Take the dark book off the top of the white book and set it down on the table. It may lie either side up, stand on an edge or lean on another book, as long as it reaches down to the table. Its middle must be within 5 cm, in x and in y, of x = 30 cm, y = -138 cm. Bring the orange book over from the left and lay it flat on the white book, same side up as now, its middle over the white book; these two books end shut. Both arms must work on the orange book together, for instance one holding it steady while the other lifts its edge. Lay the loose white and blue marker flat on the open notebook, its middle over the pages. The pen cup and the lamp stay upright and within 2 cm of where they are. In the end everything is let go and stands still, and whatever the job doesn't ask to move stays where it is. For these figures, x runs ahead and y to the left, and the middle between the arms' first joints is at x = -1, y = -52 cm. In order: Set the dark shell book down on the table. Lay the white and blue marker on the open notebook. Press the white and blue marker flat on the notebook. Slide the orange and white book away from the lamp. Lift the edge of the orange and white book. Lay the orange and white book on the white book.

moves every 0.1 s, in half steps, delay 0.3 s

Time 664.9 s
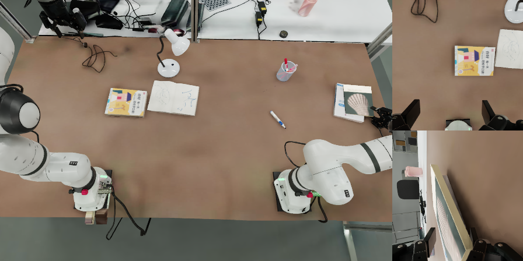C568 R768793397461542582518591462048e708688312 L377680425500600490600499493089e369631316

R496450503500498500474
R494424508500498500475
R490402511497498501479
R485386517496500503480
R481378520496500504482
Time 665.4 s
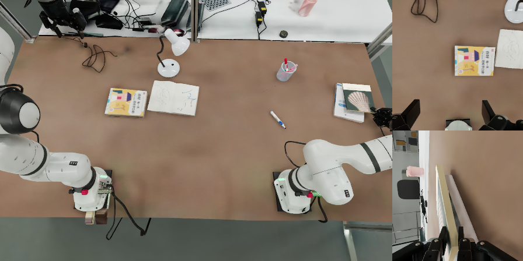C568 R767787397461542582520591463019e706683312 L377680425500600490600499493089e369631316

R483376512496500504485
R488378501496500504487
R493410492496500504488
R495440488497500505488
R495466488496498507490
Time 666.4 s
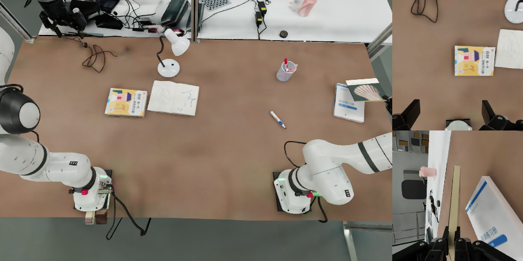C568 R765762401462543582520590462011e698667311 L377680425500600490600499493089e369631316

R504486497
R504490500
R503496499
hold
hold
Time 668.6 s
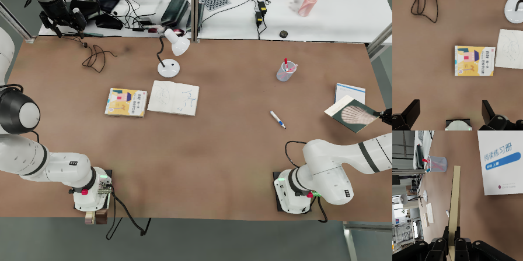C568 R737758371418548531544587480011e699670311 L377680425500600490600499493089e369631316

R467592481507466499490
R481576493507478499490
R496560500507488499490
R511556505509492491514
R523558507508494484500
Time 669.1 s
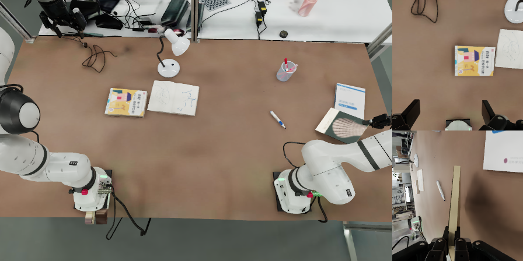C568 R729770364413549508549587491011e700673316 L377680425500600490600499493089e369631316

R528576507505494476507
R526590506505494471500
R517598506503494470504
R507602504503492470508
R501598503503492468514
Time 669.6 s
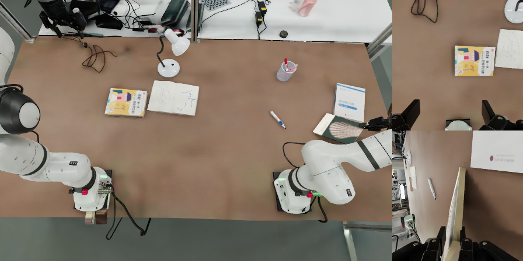C568 R733778364417555508555583491018e701676317 L377680425500600490600499493089e369631316

R496588500503492468505
R495560497503492477513
R498530495504492484506
R512510493503492490508
R530504493504492491500
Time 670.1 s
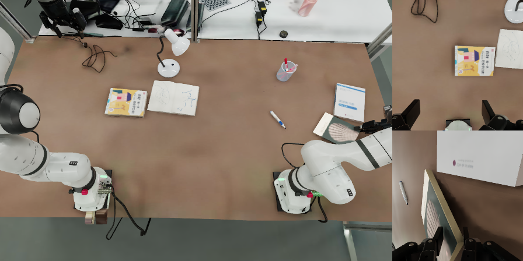C568 R735793365427568508567574490034e700676319 L377680425500600490600499493089e369631316

R551502492504492491500
R567502495505492494500
R568478498504492496500
R567460500505492498500
R555436501505492498500
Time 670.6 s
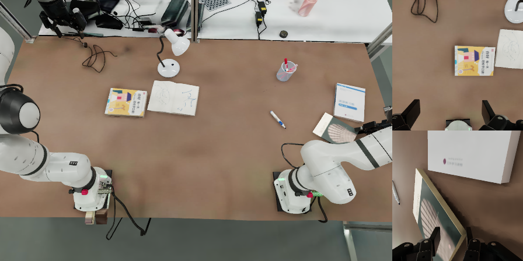C568 R740792363429570507570571490042e700676319 L377680425500600490600499493089e369631316

R546416503503494499500
R532402503503494499500
R522394504
R513426504
R506462505
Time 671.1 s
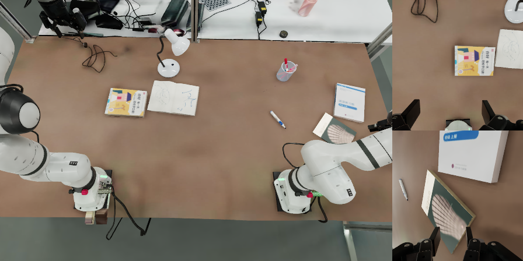C568 R749779362429570507569572492042e701677318 L377680425500600490600499493089e369631316

R502496505
R498516504
R498522504
R498522504
R498520504
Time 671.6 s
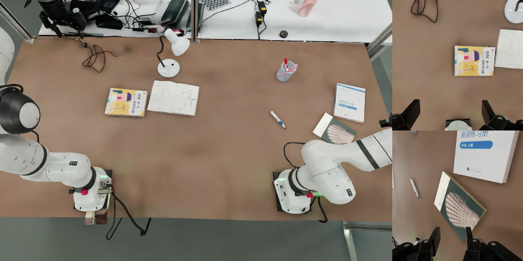C568 R751765362429570507570571493042e700674317 L377680425500600490600499493089e369631316

R499518506
R501512507
R504506506
R504502504
hold
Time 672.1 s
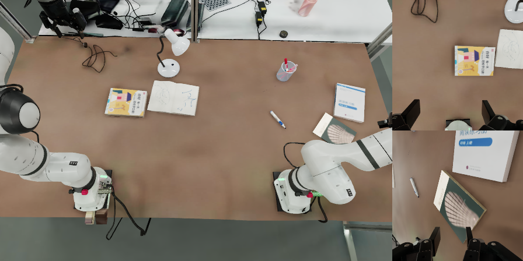C568 R750767362428569506569572493042e700675317 L377680425500600490600499493089e369631316

R503498499
R502496496
R502496496
R502496496
R502496496
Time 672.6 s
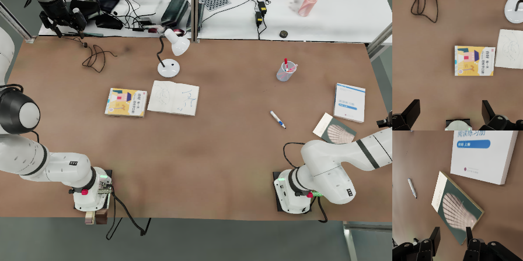C568 R751768363429570506570571494042e700675317 L377680425500600490600499493089e369631316

R501496498
R501496498
R498496499
hold
hold
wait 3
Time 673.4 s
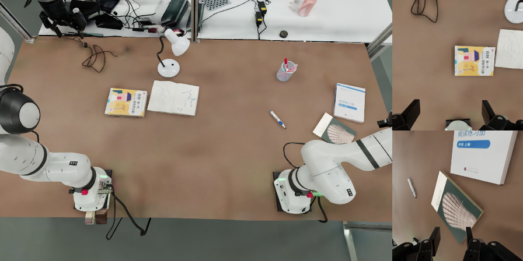C568 R751768363430571506570571494042e700674318 L377680425500600490600499493089e369631316

R494502504500500500500e495494502
R485504517497498496500e488486510
R467510539495494493500e476474522
R447516565491490487500e459460538
R422520591487486480500e441444551
R396524607481484475500e422430558
R371524612479484470500e404420559
R347524610481482466500e388410554
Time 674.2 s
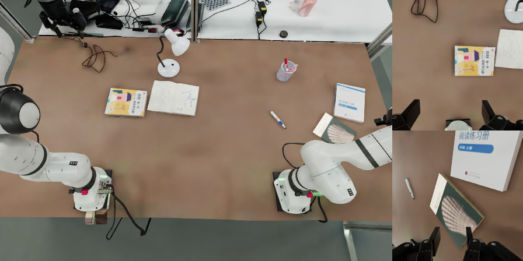C568 R747770370432574502574568497042e696671322 L377680425500600490600499493089e369631316

R327524602483480462500e376404543
R308524586486478460500e364402531
R295522571492476458500e357402514
R285522552497474456500e352404496
R279518531503474457500e353408476
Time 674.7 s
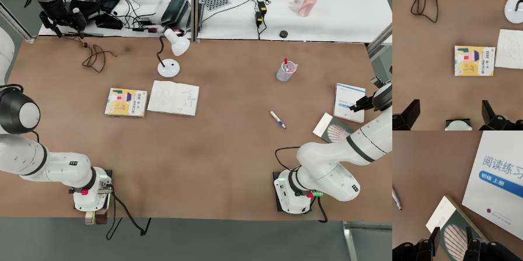C568 R724776391448584487585553503042e681660332 L377680425500600490600499493089e369631316

R278514511509474460500e358412458
R282510490512472461500e367420441
R293508471518472464500e380428427
R305504457520474468500e394436416
R320502444524476474500e409444408
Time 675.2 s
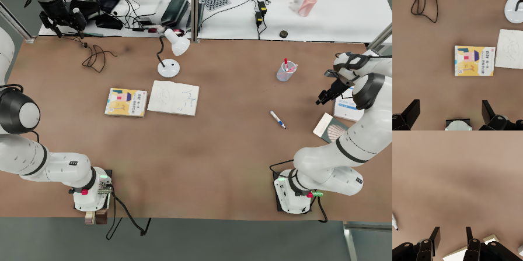C568 R683782403474594480593530523042e656646333 L377680425500600490600499493089e369631316

R339498438524478478500e426452405
R360494435524480483500e442460409
R385492439522482487500e458468414
R410490447520486492500e471476423
R435488459516492495500e482482437
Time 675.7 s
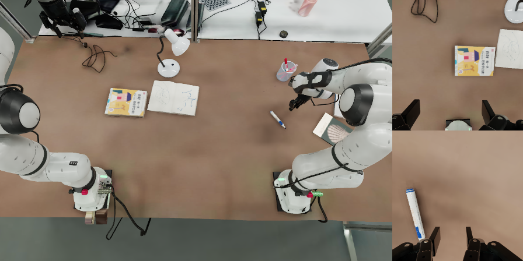C568 R647785395494599489589510545042e637636322 L377680425500600490600499493089e369631316

R461486476513498495500e490488453
R481486493508504497500e495492469
R491486505505506498500
R496486512505508498500
R497488514505508498500
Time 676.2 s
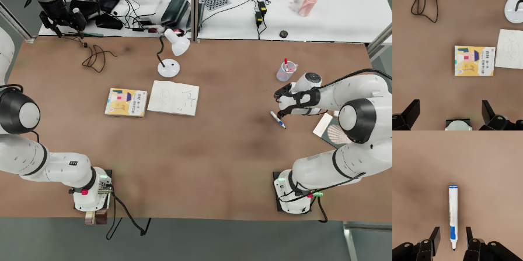C568 R631786385500600498583501556042e632632312 L377680425500600490600499493089e369631316

R497488514505508498500
R496488512503508499500
R497490510503506499500
R496490507
R497494505
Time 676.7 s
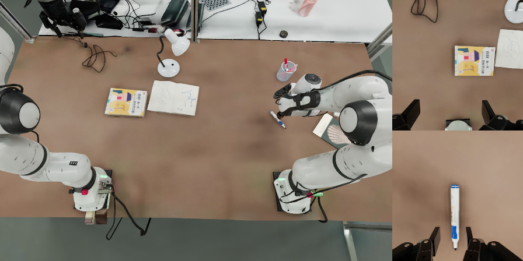C568 R631785385500600499583501556042e631632310 L377680425500600490600499493089e369631316

R498498504
hold
hold
hold
R499524502
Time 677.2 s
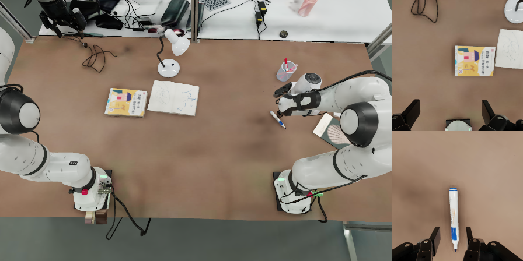C568 R630784386500600501584499554042e631632309 L377680425500600490600499493089e369631316

R496546504
R496548504
R495562506
R496564507
R496564509
R496558512
R496550512
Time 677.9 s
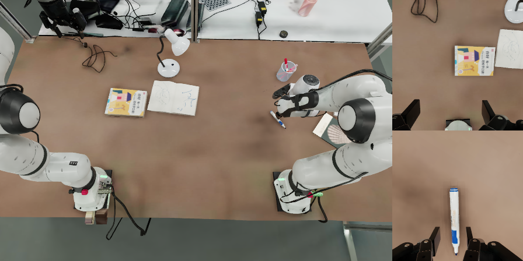C568 R630789386500600501584499554042e631633314 L377680425500600490600499493089e369631316

R497544514
R497538514
R496538513
R496538512
R496536512
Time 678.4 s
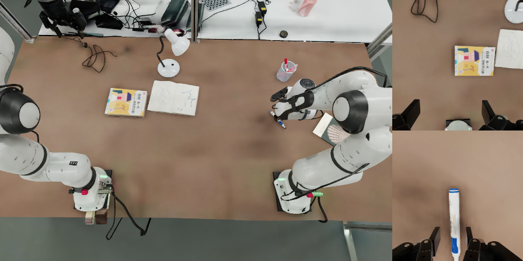C568 R630795386500600500584500554042e631635321 L377680425500600490600499493089e369631316

R497530510
R497524510
R497520510
R497518510
R497518510
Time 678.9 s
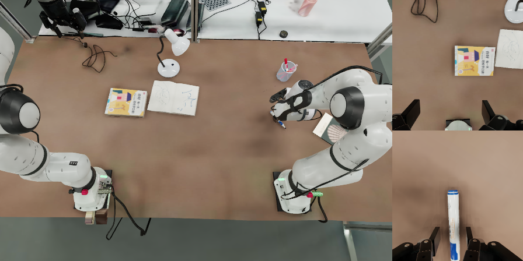C568 R630798386500600500584500554042e631637324 L377680425500600490600499493089e369631316

R496516507
R497514505
R498508504
R496502503
hold
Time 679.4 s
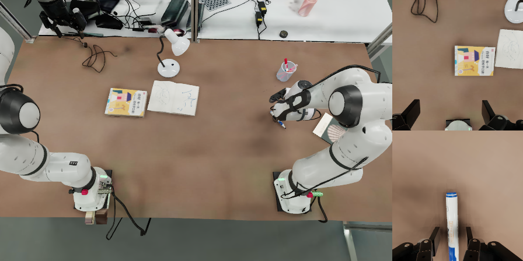C568 R630800387500600500584500554042e631638327 L377680425500600490600499493089e369631316

hold
R499498497
hold
hold
hold
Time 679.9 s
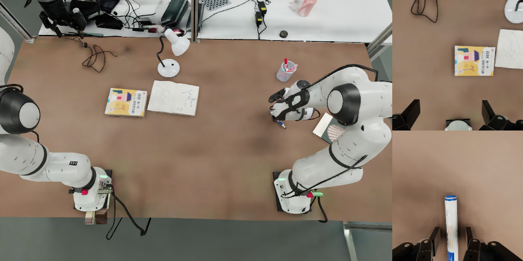C568 R629801388500600500584500554042e631638328 L377680425500600490600499493089e369631316

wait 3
R501498498500500500460
R501498498500500500460
R502498496500500500460
R503502495500500500477
R503502495500500500484
R503502495500500500484
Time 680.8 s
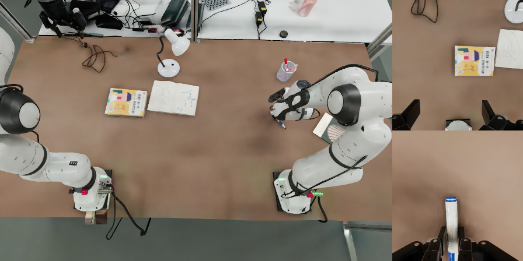C568 R629800388500600501584499554019e631638328 L377680425500600490600499493089e369631316

R503502495500500500484
R503502495
R503502495
R503502495
R503502495
R503502495
R503502495
R503468495
R503434495
R503394495
R503356499
R502374501
R503406499
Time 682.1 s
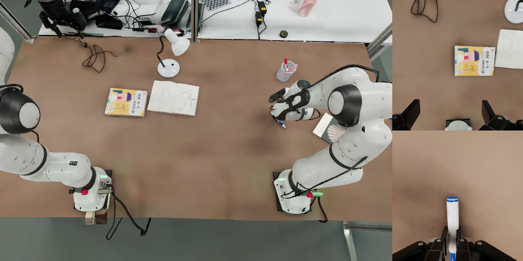C568 R629798387500600499584500554015e631637323 L377680425500600490600499493089e369631316

R503446495
R503476495
R503488499
R503490504
R503490508
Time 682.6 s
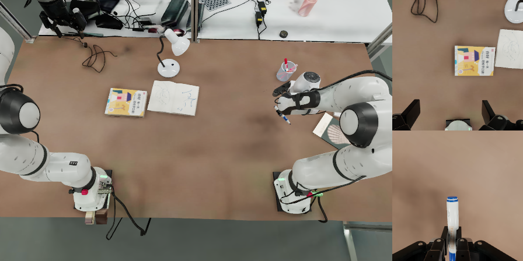C568 R629783387500600501584499554015e631632309 L377680425500600490600499493089e369631316

R503488508
R502490510
R503492508
R502496505
hold
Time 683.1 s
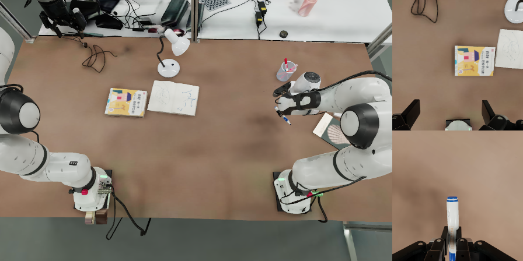C568 R629782387500600500584500554015e631631308 L377680425500600490600499493089e369631316

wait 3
R471500505499504502490
R441498511498508504490
R417496515497512505490
R395496519497514505490
R385498521498514508490
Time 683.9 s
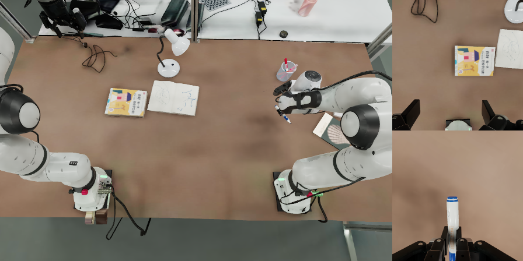C568 R629781388500600501585500553015e631631307 L377680425500600490600499493089e369631316

R382500522498516508490
R409506517496514507490
R411510518496514507490
R405514520496516509490
R393514523496516509490
